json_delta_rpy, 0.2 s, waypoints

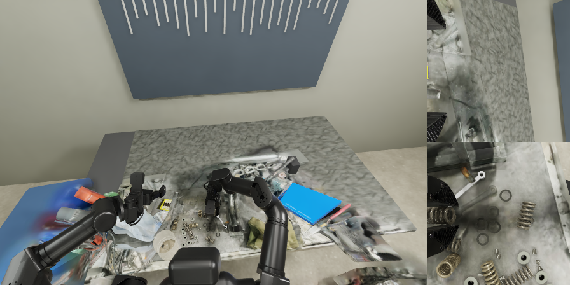R 442 -70 77, -15 2 -99, 21 98 -1, 26. L 478 228 364, 81 -10 -58, -15 -99 -3, 105. Camera -83 -59 1214, 70 -3 -71, -6 -100 -2

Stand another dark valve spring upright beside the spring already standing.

{"right": {"position": {"x": -5.7, "y": 10.3, "z": 3.9}, "rotation": {"roll": 1.3, "pitch": 2.7, "yaw": -9.5}, "grip": 0.15}}
